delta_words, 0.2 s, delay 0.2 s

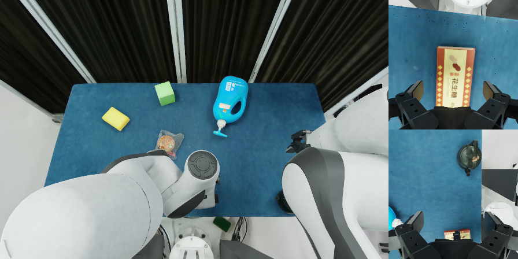R 258 534 118, -1 100 0, -6 0 -100, 85. L 21 789 109, 0 100 0, -99 0 -11, 85. Camera 835, 0 92 39, 100 0 0

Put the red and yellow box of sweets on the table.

L left 1 down 22 away 5 cw 3
